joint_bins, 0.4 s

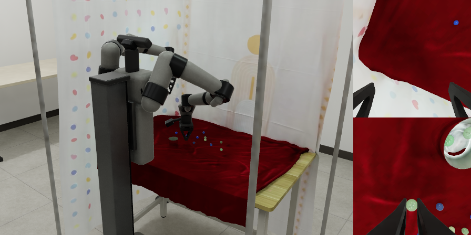R joints -56 37 -85 -116 -30 31 -68, 335 -19 59, 1 1 -100, 72 70 1, 12. L joints -87 31 -85 -58 32 49 -63, 532 258 228, 1 1 -100, -82 -57 -1, 89. Camera -1074 -1114 825, 73 60 -34, 64 -77 0

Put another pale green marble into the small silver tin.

136 80 131 157 124 145 116 28 128 128 128 128 128 128 128 252
